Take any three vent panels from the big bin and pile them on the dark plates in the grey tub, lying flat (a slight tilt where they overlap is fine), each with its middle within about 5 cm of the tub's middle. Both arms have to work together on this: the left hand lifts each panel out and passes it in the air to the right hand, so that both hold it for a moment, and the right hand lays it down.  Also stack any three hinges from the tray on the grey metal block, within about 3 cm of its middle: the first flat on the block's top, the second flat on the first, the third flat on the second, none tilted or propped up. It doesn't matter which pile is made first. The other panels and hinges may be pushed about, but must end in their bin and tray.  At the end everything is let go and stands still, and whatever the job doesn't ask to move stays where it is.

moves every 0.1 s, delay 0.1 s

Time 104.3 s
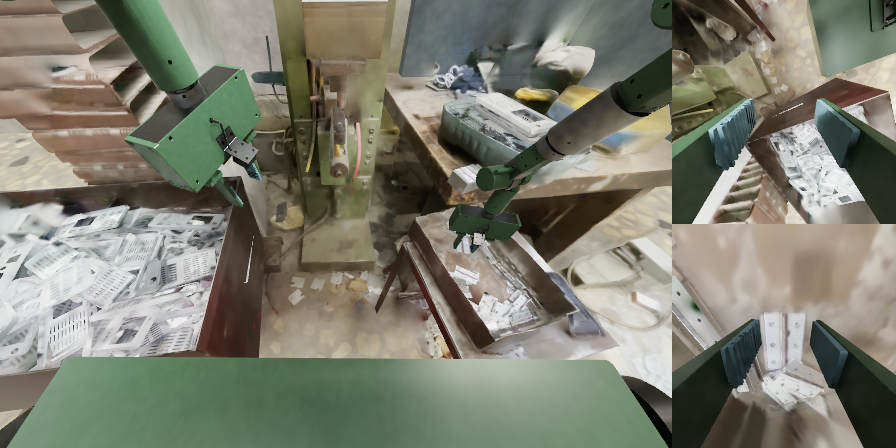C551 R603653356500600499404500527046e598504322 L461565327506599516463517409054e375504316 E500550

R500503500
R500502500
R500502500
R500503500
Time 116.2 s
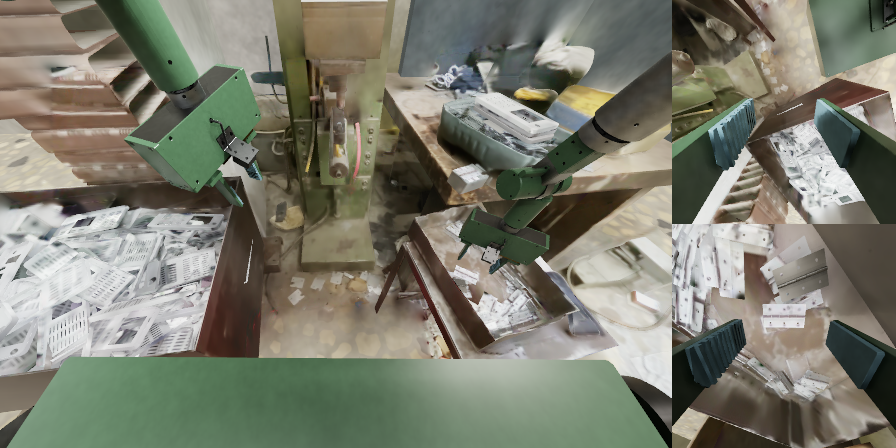C551 R596638332500600500415500553075e587485307 L462565327506599516463517409054e375504316 E500550

R500513499
R500506500
hold
hold
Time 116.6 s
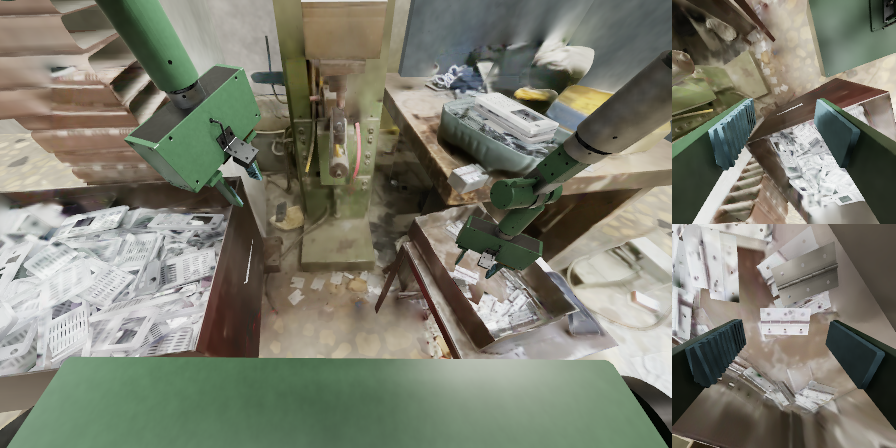C551 R596642331500600500415500553075e586489311 L462565327506599516463517409054e375504316 E500550

hold
R501505502
R502510503
R503515503
R503519503499501500500
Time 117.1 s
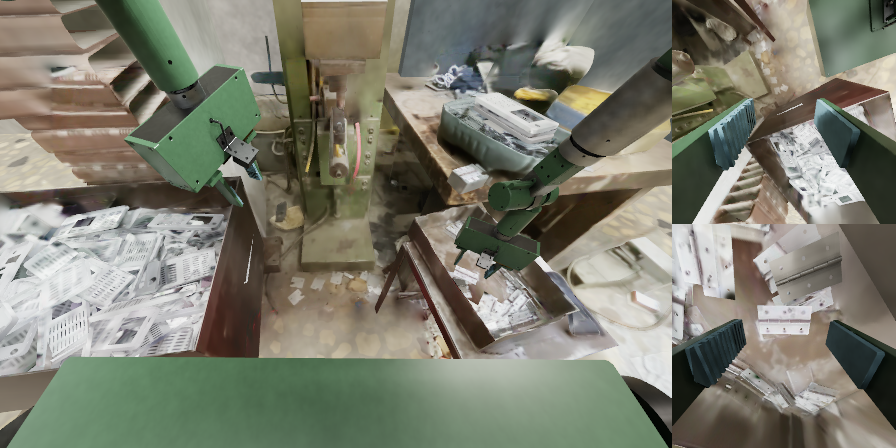C551 R596645332500600500415500553075e586491313 L462565327506599516463517409054e375504316 E500550

R501516501
R500511500
R500506499
R500502499
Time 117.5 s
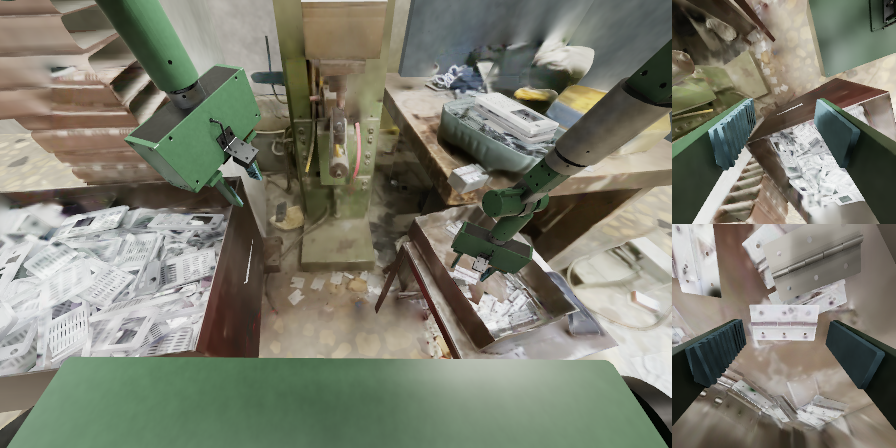C551 R597651333500600500415500553076e586496317 L462565327506599516463517409054e375504316 E500550

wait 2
R500502500
R500503500
hold
R500502500
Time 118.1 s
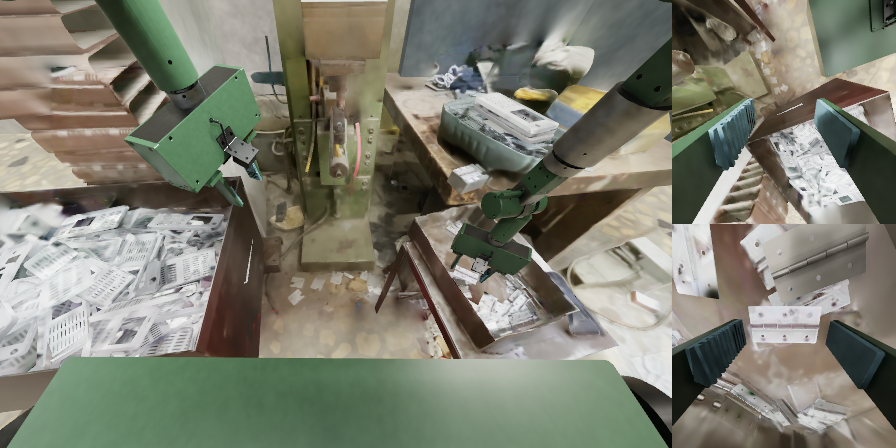C551 R597651333500600499415500553076e586497317 L462565327506599516463517409054e375504316 E500550

R500503500
hold
R500502500
R500502501
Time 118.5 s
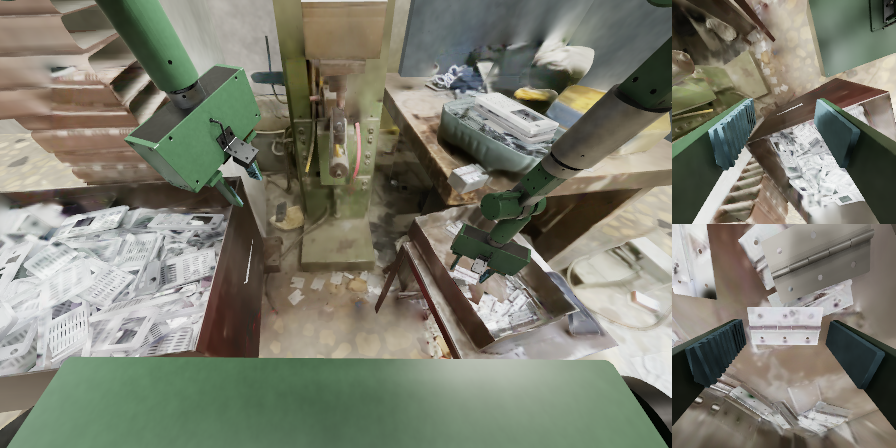C551 R597652333500600499415500553076e586498318 L462565327506599516463517409054e375504316 E500550

hold
R500502500
R500503499
R500502500
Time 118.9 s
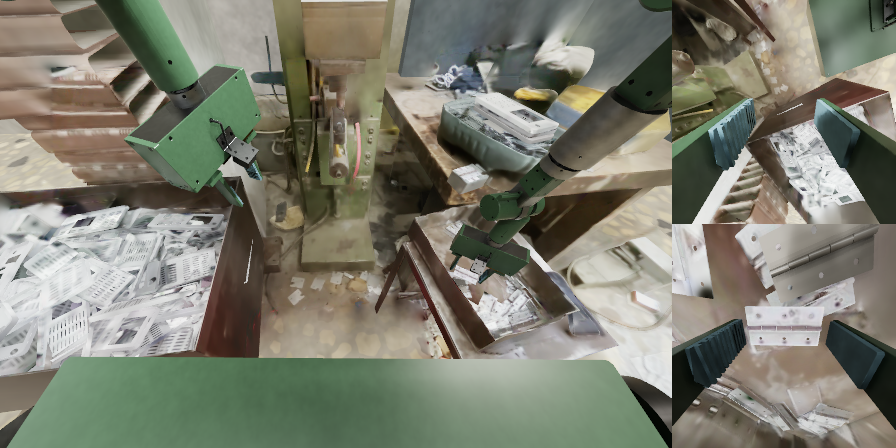C551 R597653333500600499415500553076e586498318 L462565327506599516463517409054e375504316 E500550

R500502500
R500503500
R500502500
hold
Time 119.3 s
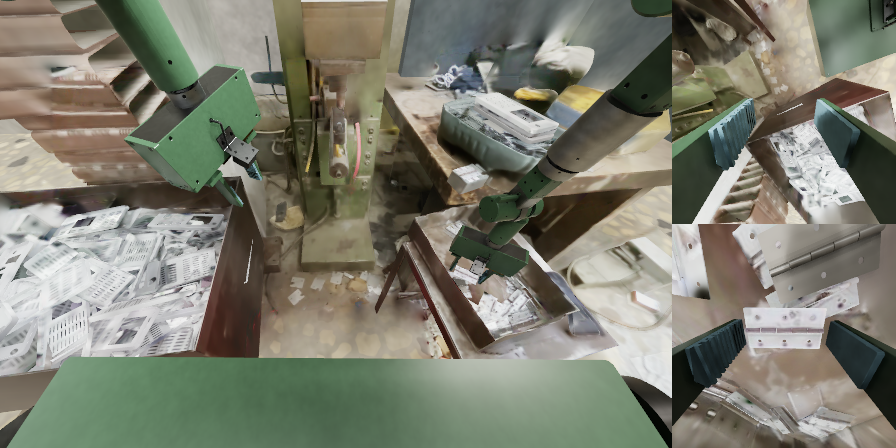C551 R597654333500600499415500553076e586499319 L462565327506599516463517409054e375504316 E500550

hold
R500499500
R500498500
R500498499
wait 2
R499498500500500500476
R499496500500500500476
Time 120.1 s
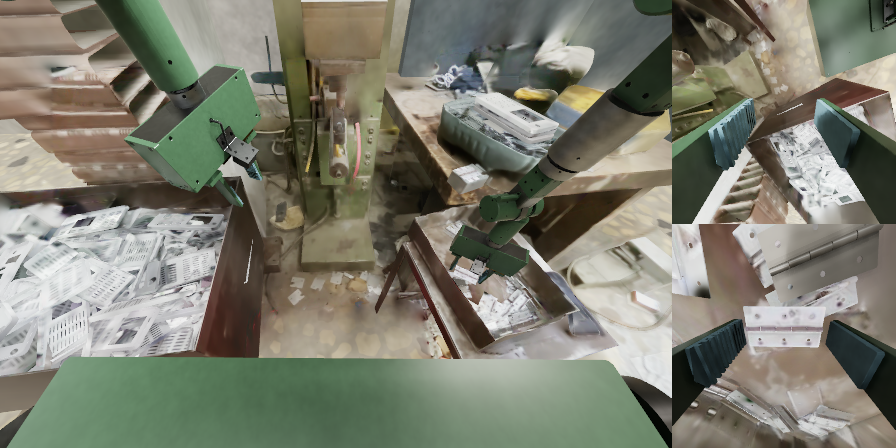C551 R597654333500600500415500553069e586499319 L462565327506599516463517409054e375504316 E500550

R500497500500500500489
R500499500500500500491
R500500500500500500491
R500500500500500500491
R501500501
R502499502
R503498504
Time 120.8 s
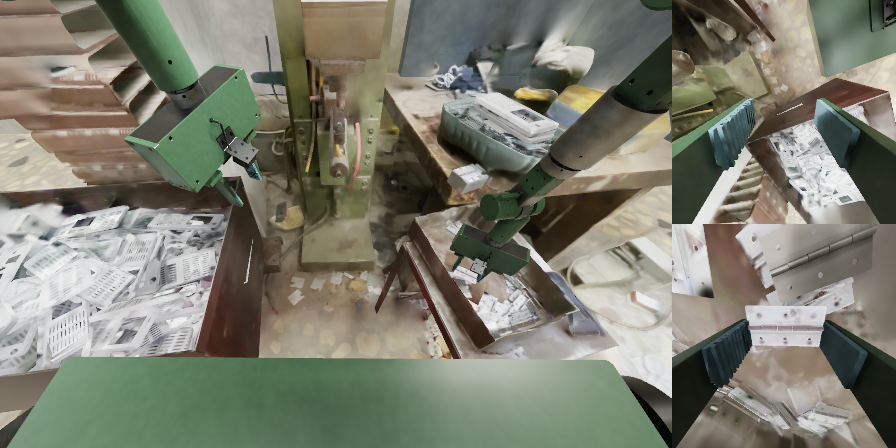C551 R597653333500600499415500553062e586498318 L462565327506599516463517409054e375504316 E500550

R503498506
R503496506
R503494504
R502494503
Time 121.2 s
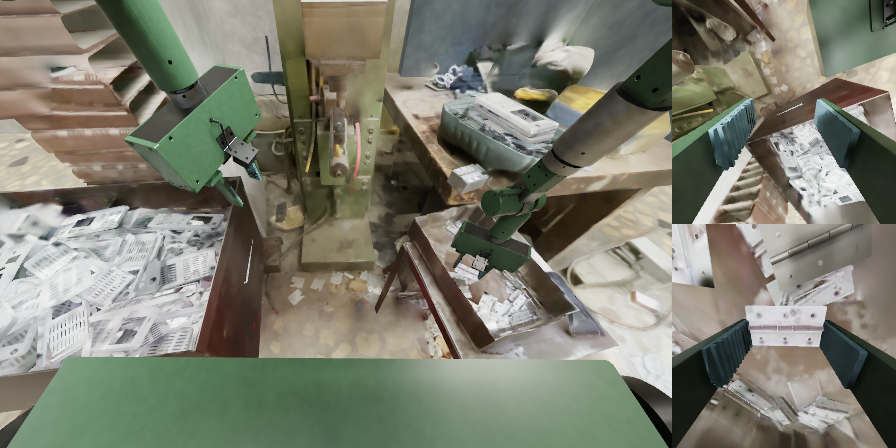C551 R598652335500600499415500553062e587498318 L462565327506599516463517409054e375504316 E500550

R501495502
R500498501
hold
hold
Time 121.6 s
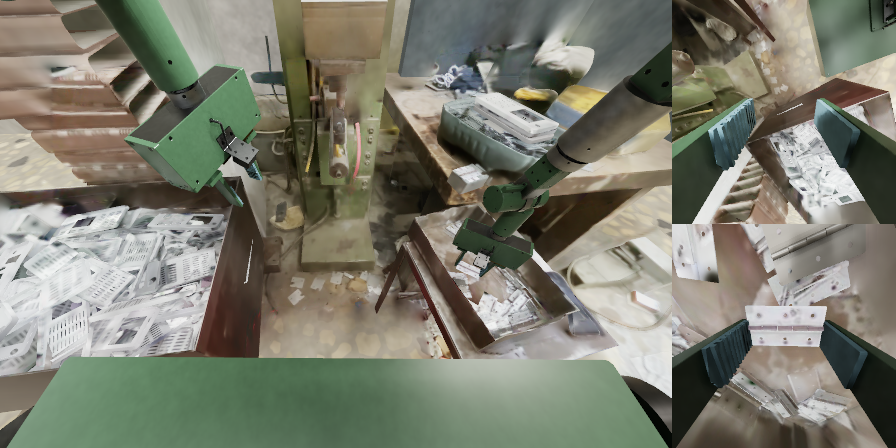C551 R598650336500600499415500553062e588495316 L462565327506599516463517409054e375504316 E500550

hold
R500493500
R500486500
R500475501
R500467500
R501459501500501500490
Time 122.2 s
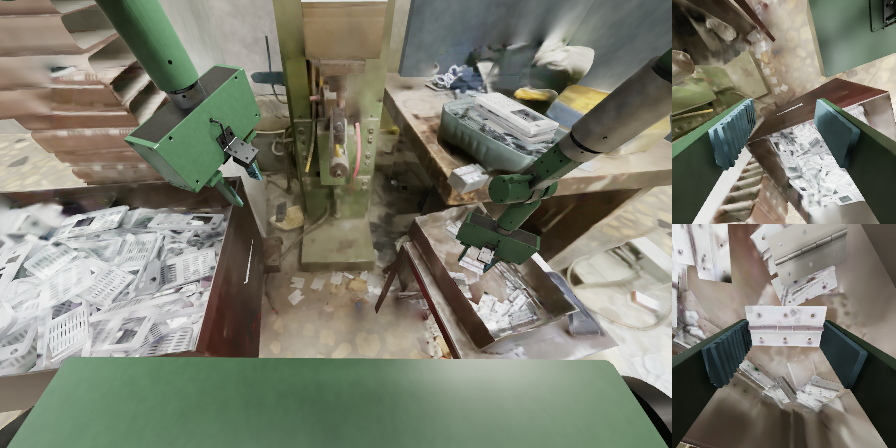C551 R598642336500600499415501553062e589490312 L462565327506599516463517409054e375504316 E500550

R501454502500502500490
R504449503501507500490
R507446503501511500490
R511444505501517500490
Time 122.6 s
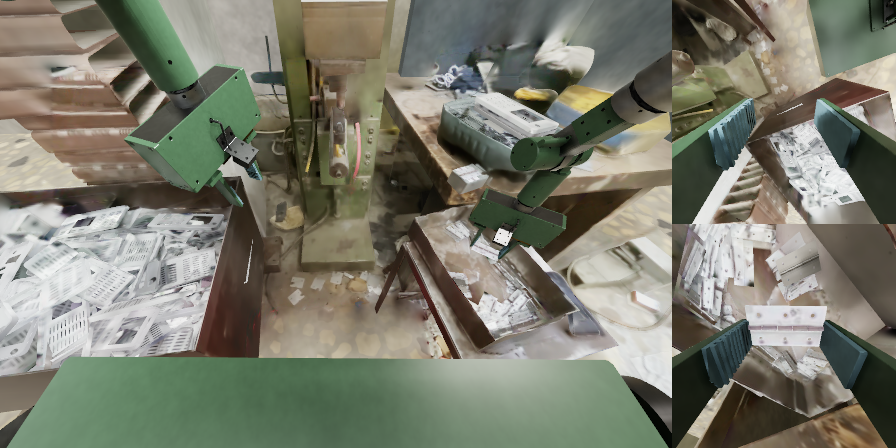C551 R600623336501600499419501559062e590477298 L462565327506599516463517409054e375504316 E500550

R514442506501522500490
R514442511501524500490
R513443517501524500490e487486475
R504458533501519500490e485499498
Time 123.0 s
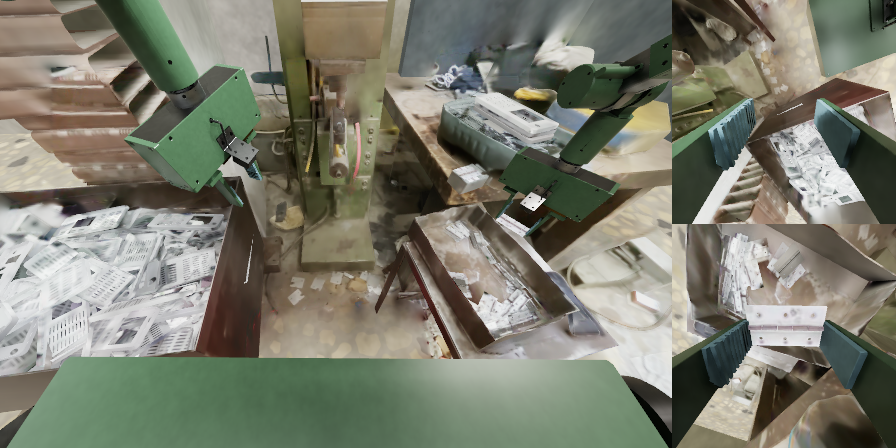C551 R605599339500600499442501582062e590467285 L462565327506599516463517409054e375504316 E500550

R496471548500514500490
R490486555500508500490
R488496557500504500490
R486501557499503500490
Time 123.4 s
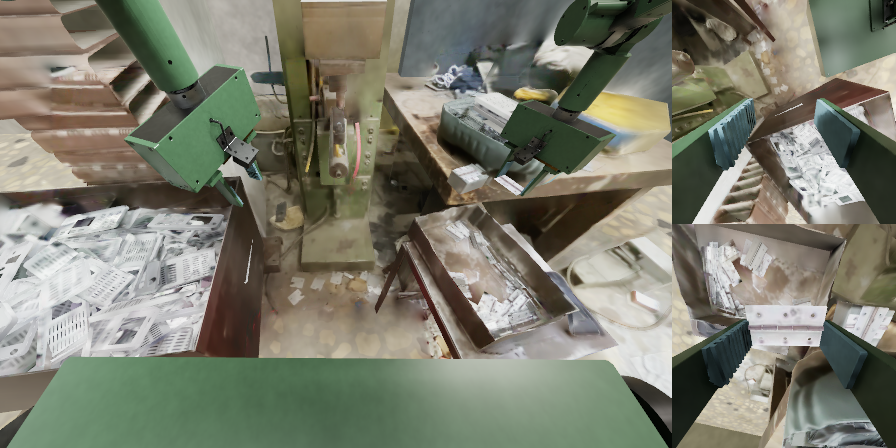C551 R603588360500600501458499591062e585471291 L462565327506599516463517409054e375504316 E500550

R486501557500503500490
R488509549500503500490
R490516541
R494520522
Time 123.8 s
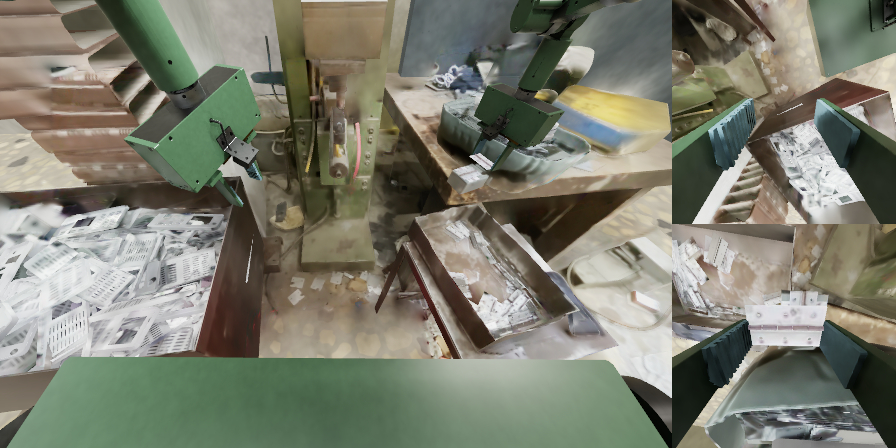C551 R598589382500600501462499593062e584483305 L462565327506599516463517409054e375504316 E500550

R498520506
R500515500
R500510500
R500504500
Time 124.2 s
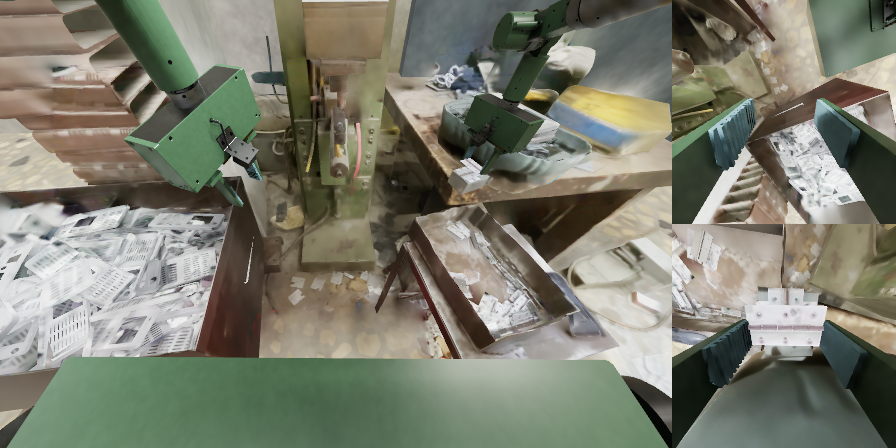C551 R597596386500600501463499593062e584488311 L462565327506599516463517409054e375504316 E500550

hold
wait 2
R500502500
R500503500
R500502500
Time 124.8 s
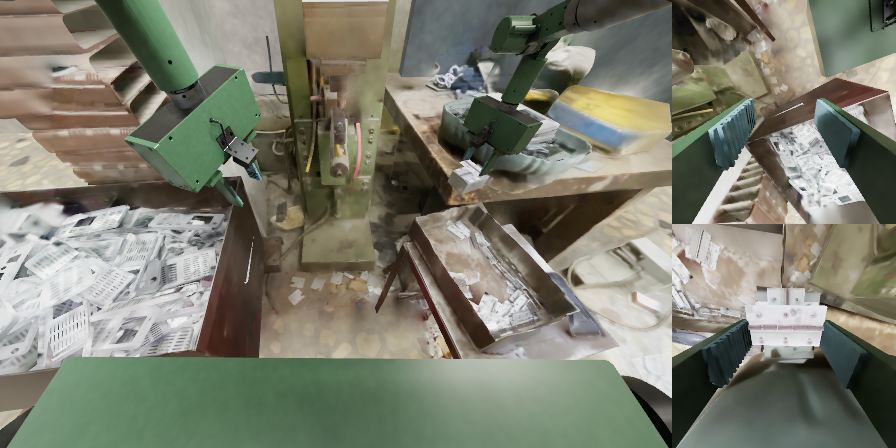C551 R597597386500600501463499593062e584489311 L462565327506599516463517409054e375504316 E500550

R500502500
R500503500
R500503500
R500503500
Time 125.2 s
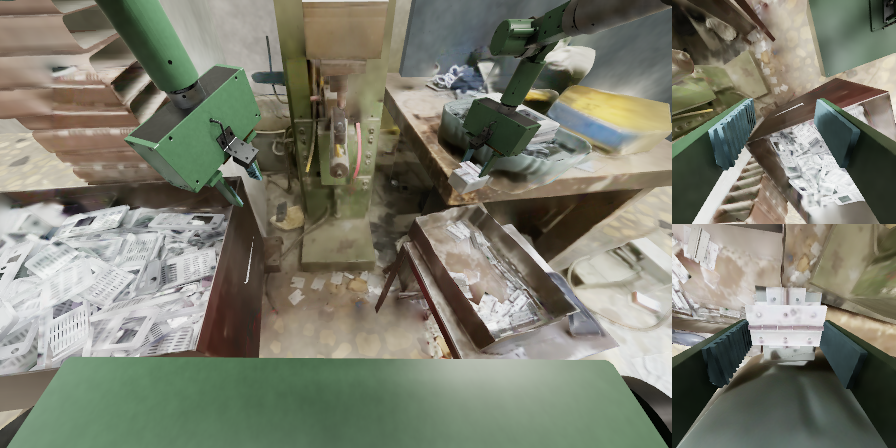C551 R597598386500600501463499593062e584489311 L462565327506599516463517409054e375504316 E500550

R500503500
hold
R500502500
R500503500
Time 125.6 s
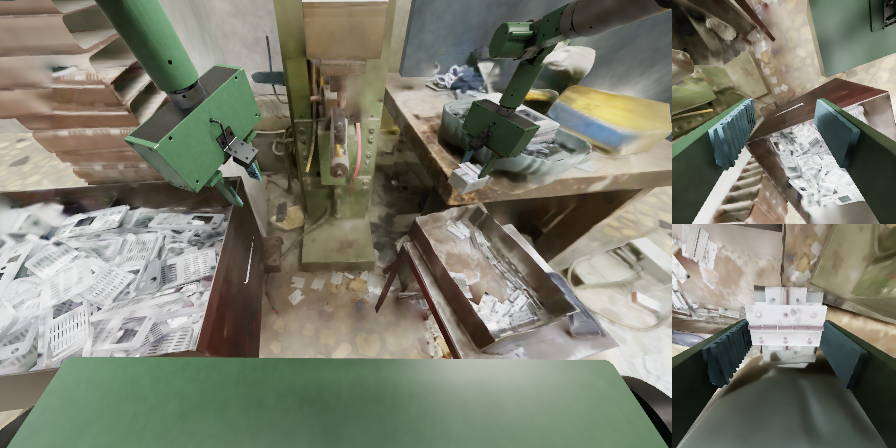C551 R597599386500600501463499593062e584489312 L462565327506599516463517409054e375504316 E500550

R500502500
R500502500
R500503500
R500502500
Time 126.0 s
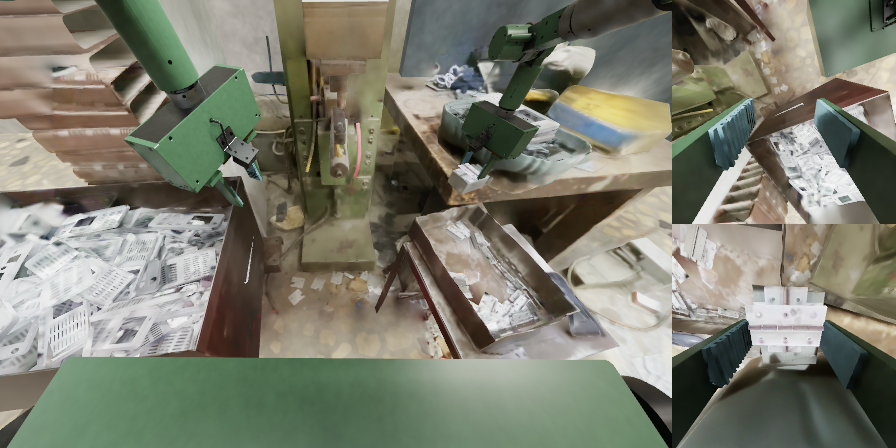C551 R597600386500600501463499593062e584490312 L462565327506599516463517409054e375504316 E500550

R500502500
R500503500
R500502500
R500502500
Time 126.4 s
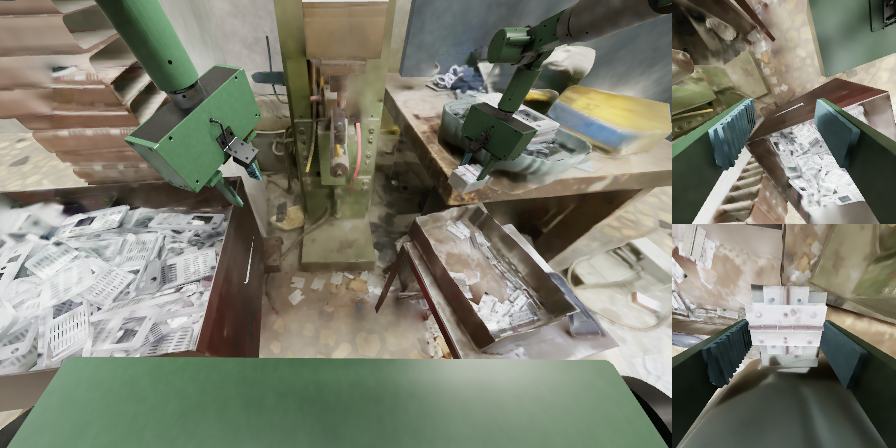C551 R597601386500600501463499593062e584490312 L462565327506599516463517409054e375504316 E500550

R500503500
R500503500
R500500500
R500500500
R500500500
R500499500
R499498499
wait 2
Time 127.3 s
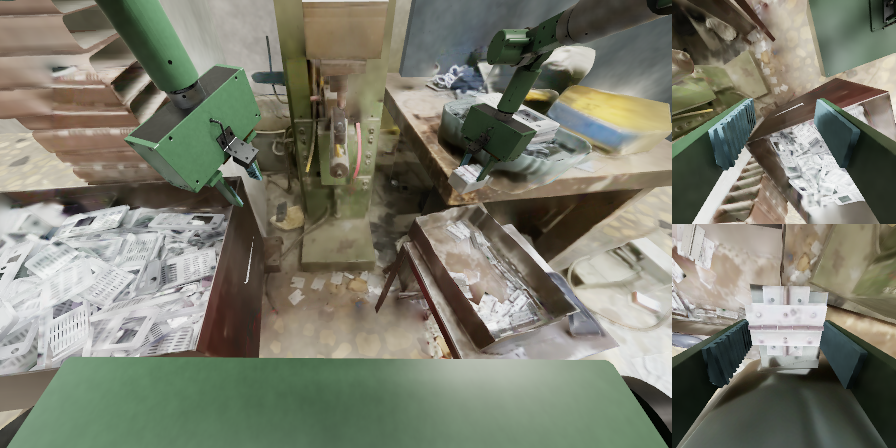C551 R597601386500600501463499593062e584490312 L462565327506599516463517409054e375504316 E500550

hold
hold
R500500500500500500514
R500500500500500500514
R500500500500500500507
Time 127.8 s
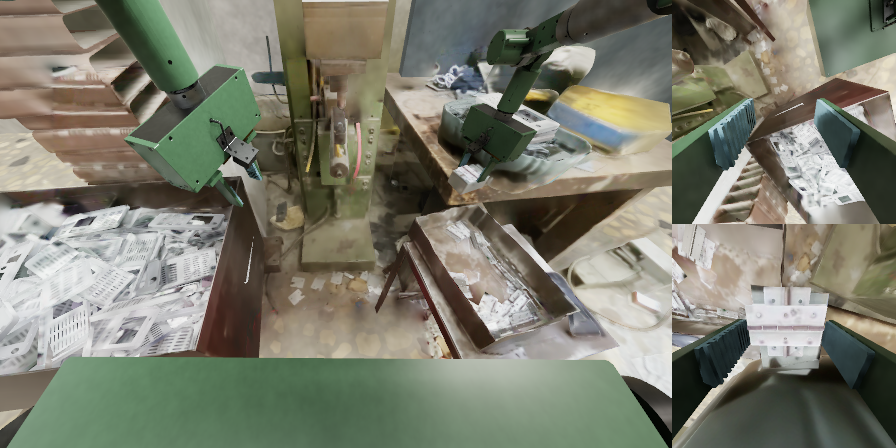C551 R597601386500600501463499593071e584490312 L462565327506599516463517409054e375504316 E500550

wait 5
R500498500
R500496500
R500485500
R500475501
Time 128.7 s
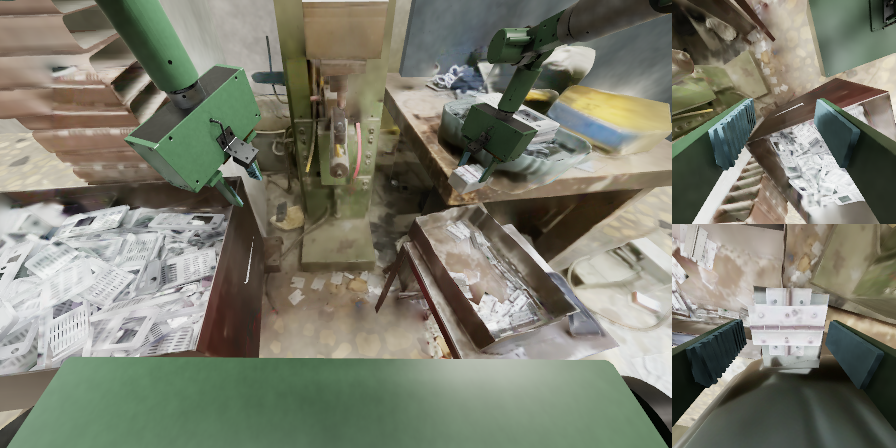C551 R597600385500600500463500593075e584489311 L462565327506599516463517409054e375504316 E500550

R501464496
R502458489
R507472469
R511489451
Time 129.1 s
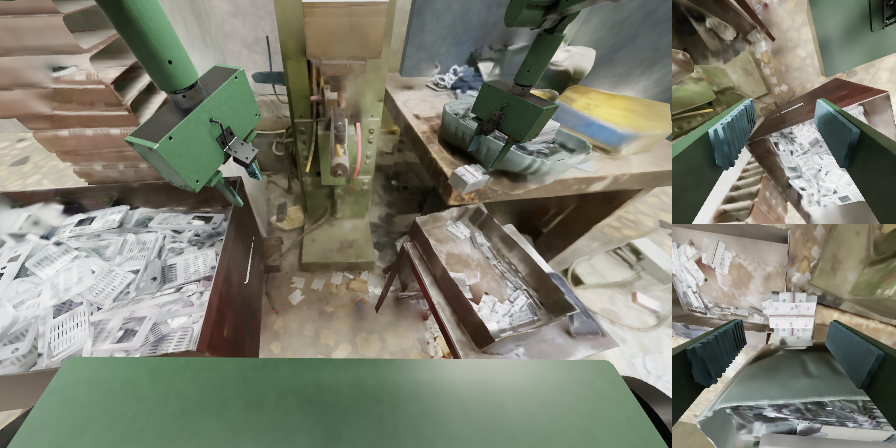C551 R598586382500600500462500593075e584482305 L461565327506599516463517409054e375504316 E500550

R511497444
R511499444
R509500453
R508499462
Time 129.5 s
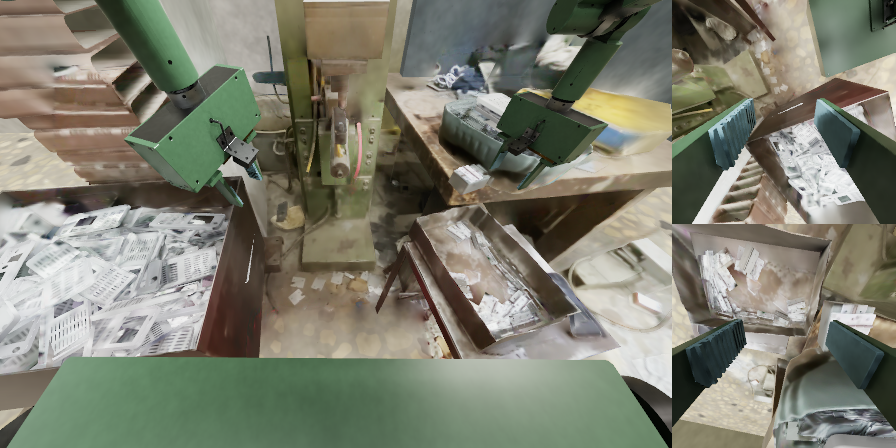C551 R603585359500600500463500593075e584471290 L462565327506599516463517409054e375504316 E500550

R505499474
R503499483
R502500493
R501500498
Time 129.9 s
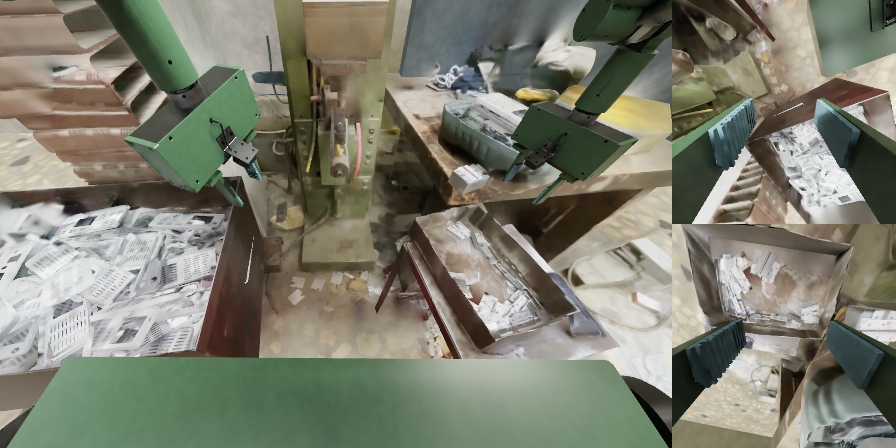C551 R605585349500600500463500593075e584466282 L462565327506599516463517409054e375504316 E500550

hold
hold
hold
hold
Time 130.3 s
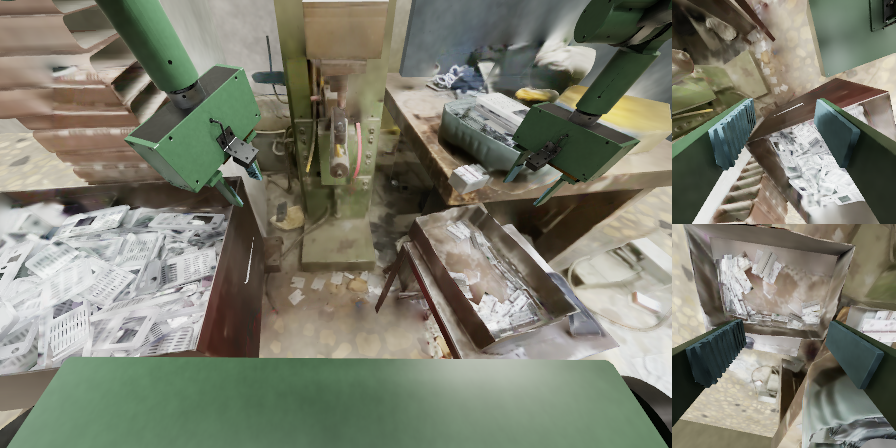C551 R605585348500600500463500593075e584466282 L462565327506599516463517409054e375504316 E500550

hold
hold
hold
hold
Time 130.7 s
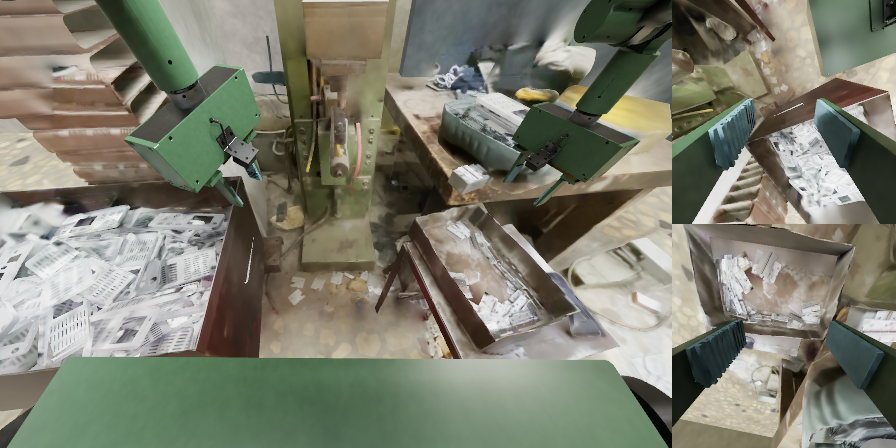C551 R605585348500600500463500593075e584466282 L462565327506599516463517409054e375504316 E500550

hold
hold
hold
hold
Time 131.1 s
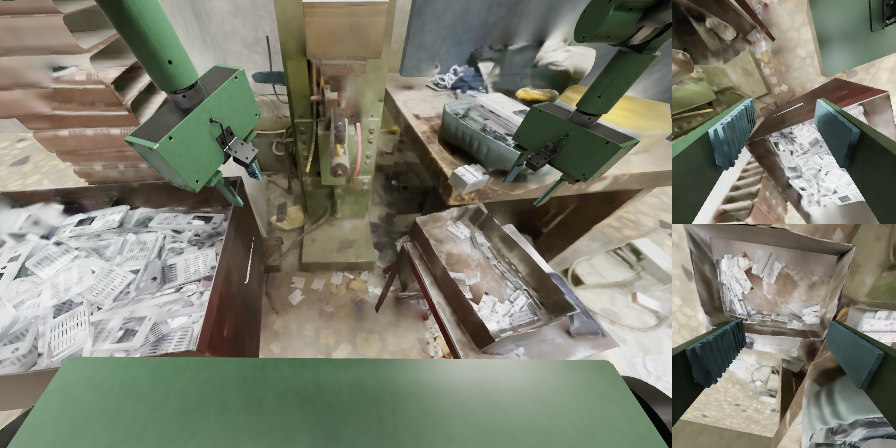C551 R605585348500600500463500593075e584466282 L462565327506599516463517409054e375504316 E500550

done
